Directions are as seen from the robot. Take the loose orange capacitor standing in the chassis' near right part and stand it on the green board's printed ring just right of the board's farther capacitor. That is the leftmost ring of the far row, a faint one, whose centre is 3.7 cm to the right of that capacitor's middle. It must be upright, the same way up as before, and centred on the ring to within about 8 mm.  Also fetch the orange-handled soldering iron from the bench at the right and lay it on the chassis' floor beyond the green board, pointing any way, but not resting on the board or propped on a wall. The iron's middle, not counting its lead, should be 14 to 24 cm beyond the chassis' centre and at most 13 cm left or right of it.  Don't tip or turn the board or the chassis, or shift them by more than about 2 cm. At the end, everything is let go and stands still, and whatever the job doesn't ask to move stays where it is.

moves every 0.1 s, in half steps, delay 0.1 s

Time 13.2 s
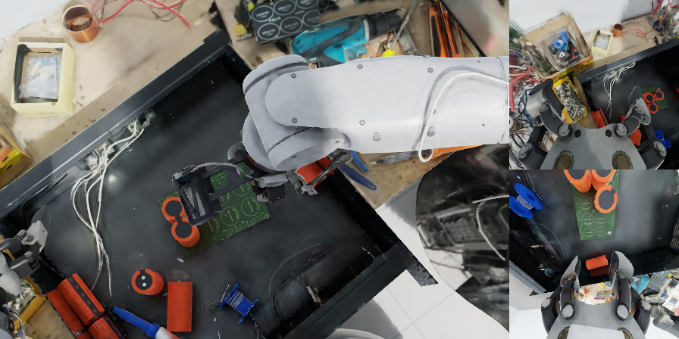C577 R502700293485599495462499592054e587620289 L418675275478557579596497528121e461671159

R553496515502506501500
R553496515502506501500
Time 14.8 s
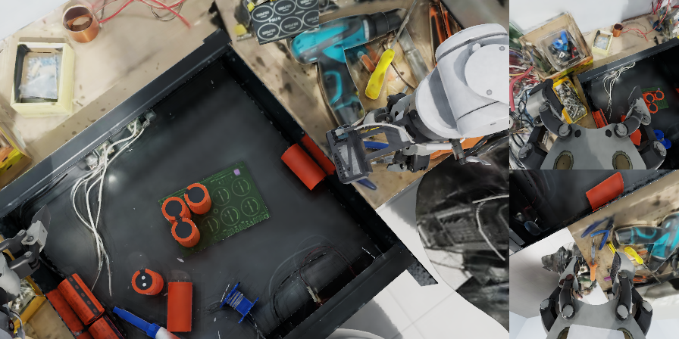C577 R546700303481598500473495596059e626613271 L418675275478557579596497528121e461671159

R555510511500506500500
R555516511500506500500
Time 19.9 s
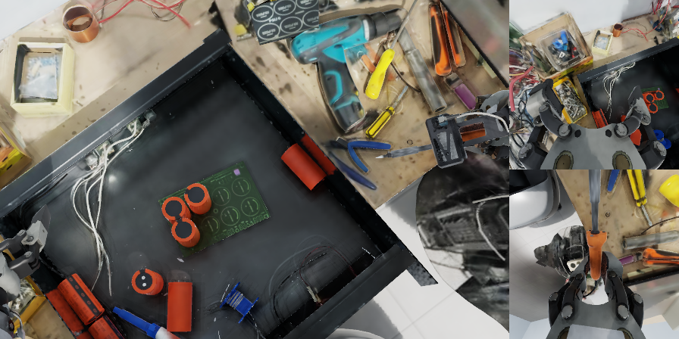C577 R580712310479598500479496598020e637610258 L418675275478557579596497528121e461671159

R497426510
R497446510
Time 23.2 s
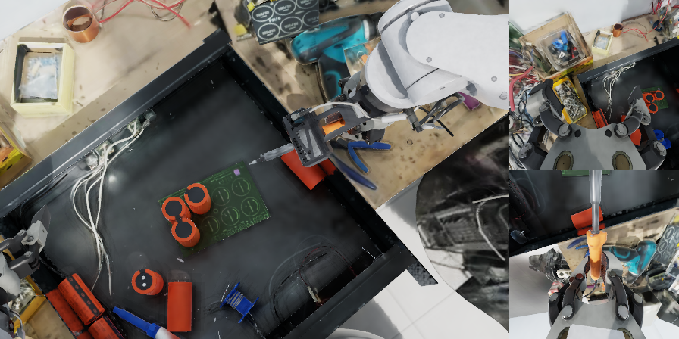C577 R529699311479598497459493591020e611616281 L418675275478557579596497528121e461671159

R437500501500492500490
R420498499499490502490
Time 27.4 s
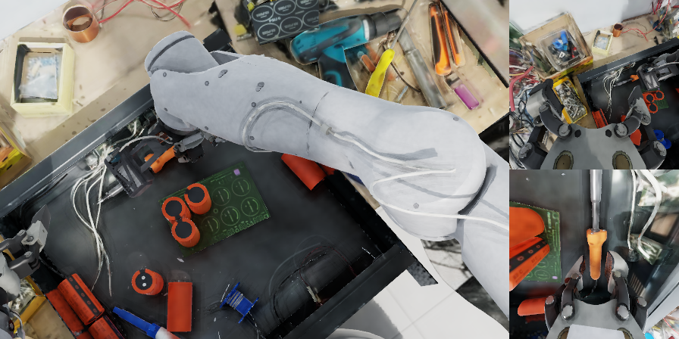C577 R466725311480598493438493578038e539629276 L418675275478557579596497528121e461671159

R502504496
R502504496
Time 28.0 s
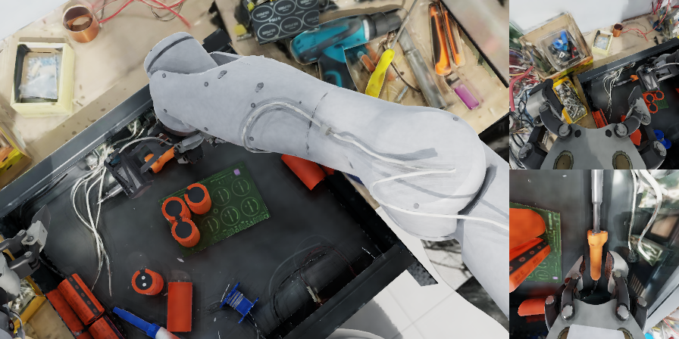C577 R466725310480598492437493578038e539629276 L418675275478557579596497528121e461671159

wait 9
R502472501
R504446502
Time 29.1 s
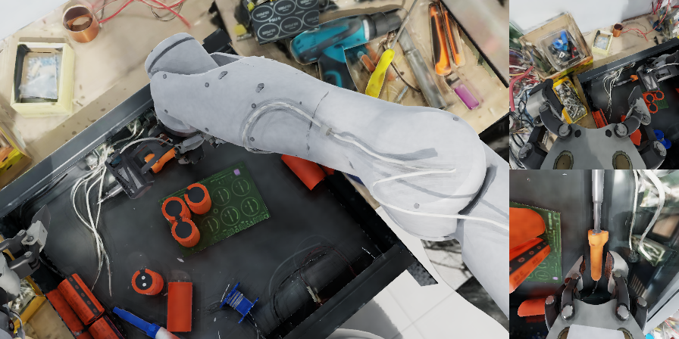C577 R466725310481598492437494578038e540629277 L418675275478557579596497528121e461671159

R507408508
R514388507
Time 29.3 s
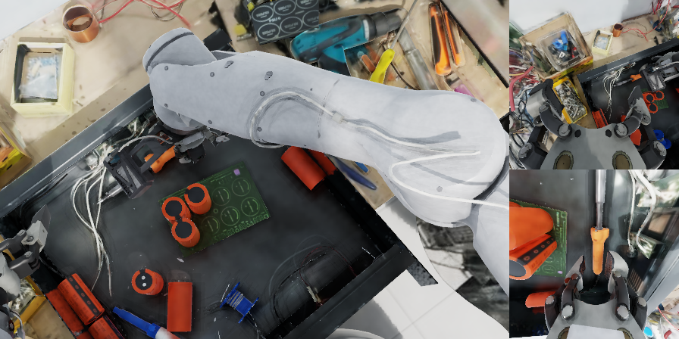C577 R467719309481598492437494578038e543625280 L418675275478557579596497528121e461671159

R532386507
R548396506
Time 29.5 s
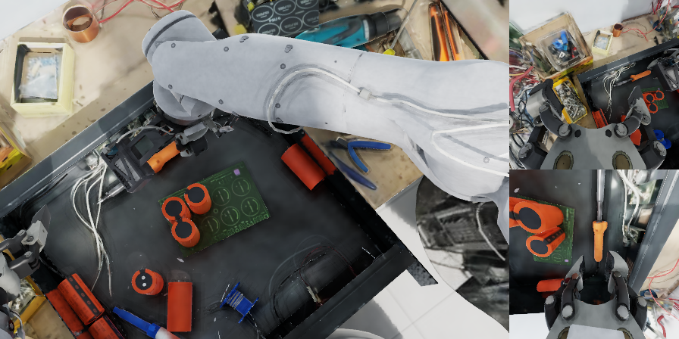C577 R469708309481598492438494578038e550620285 L418675275478557579596497528121e461671159

R547424508
R535444506
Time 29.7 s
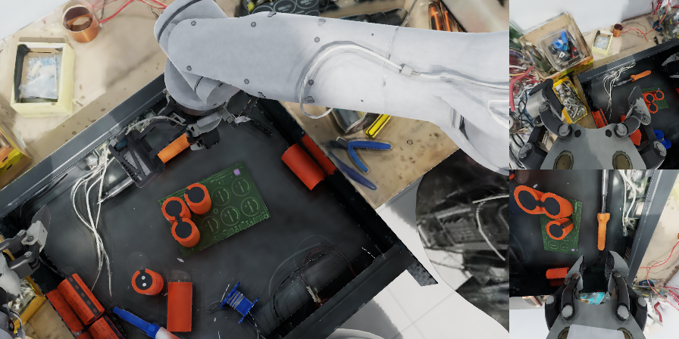C577 R476698309481598492437494578038e559614289 L418675275478557579596497528121e461671159

R517470502e522470509
R503486504e505482503
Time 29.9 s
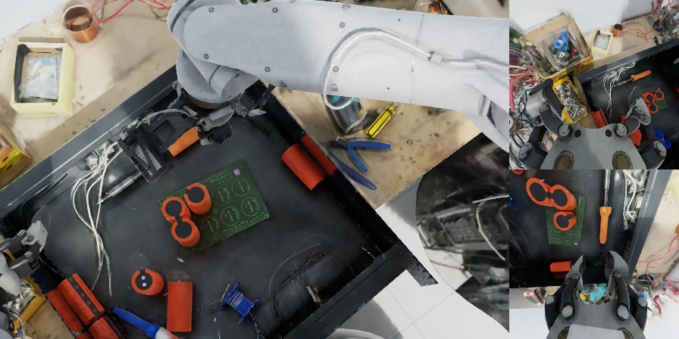C577 R478695309480598492438494578038e562611290 L418675275478557579596497528121e461671159

R500496504
R497496501
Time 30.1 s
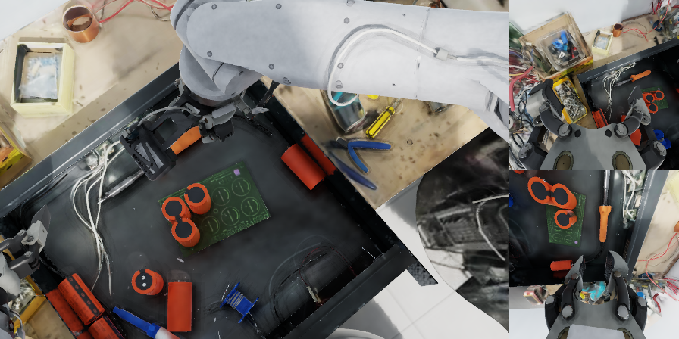C577 R478694309480598492438494578038e562610290 L418675275478557579596497528121e461671159

R497496501
R497496501
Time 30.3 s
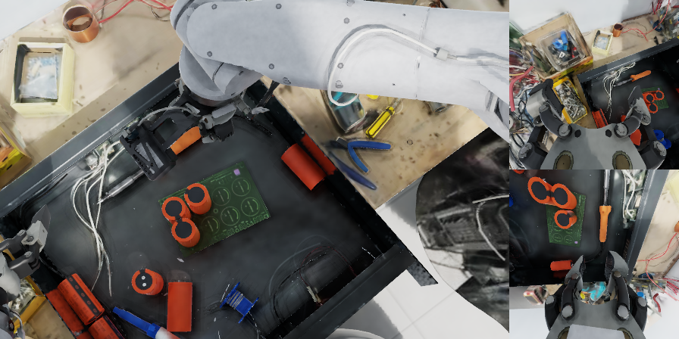C577 R478694309480598492438494578038e562610290 L418675275478557579596497528121e461671159

R497496501
R497496501
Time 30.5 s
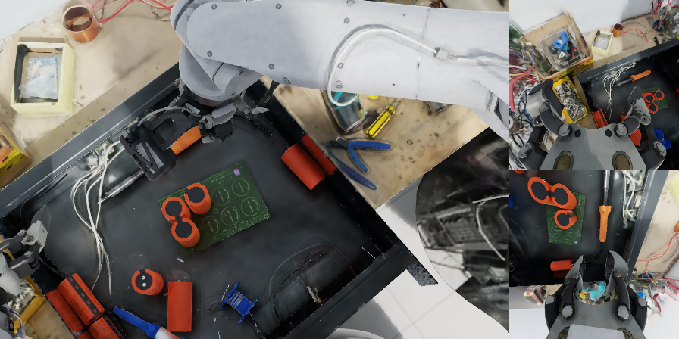C577 R478694309480598492438493578038e562610290 L418675275478557579596497528121e461671159

hold
hold
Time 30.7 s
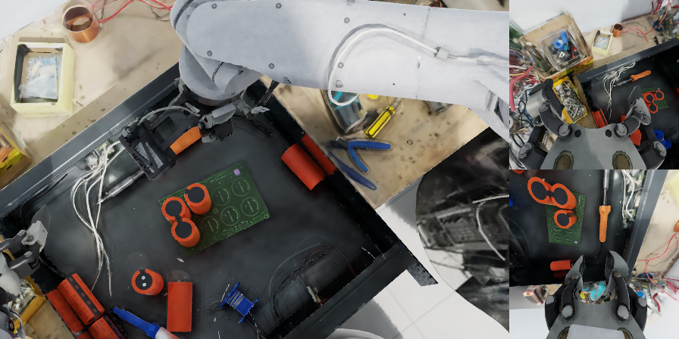C577 R478694310480598492438493578038e562610290 L418675275478557579596497528121e461671159

hold
hold
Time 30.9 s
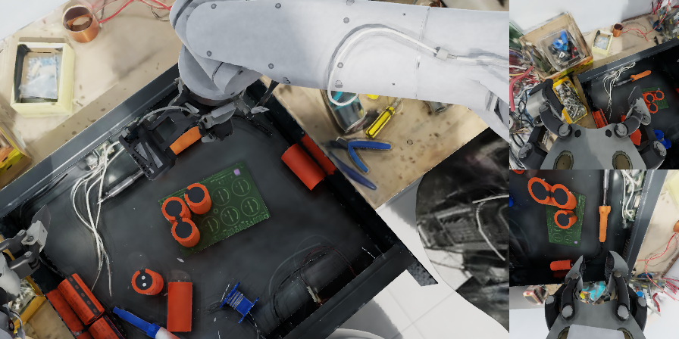C577 R478694310480598492438493578038e562610290 L418675275478557579596497528121e461671159

hold
hold
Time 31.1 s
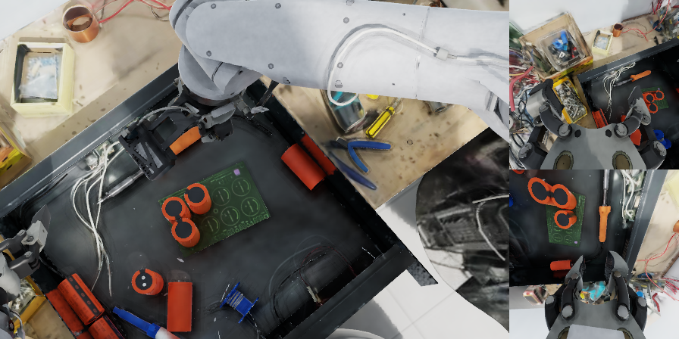C577 R478694310480598492437493578038e562610290 L418675275478557579596497528121e461671159

hold
hold
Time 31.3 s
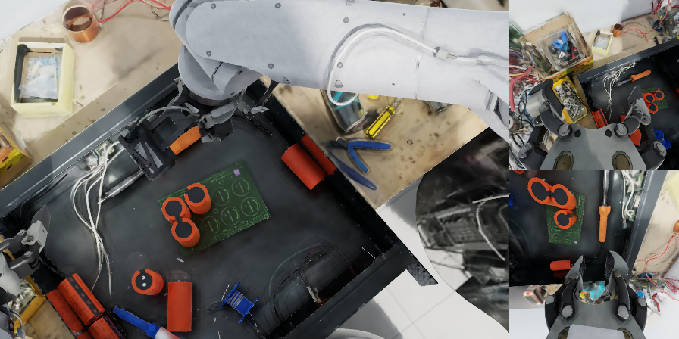C577 R478694310480598492438493578038e562610290 L418675275478557579596497528121e461671159

done
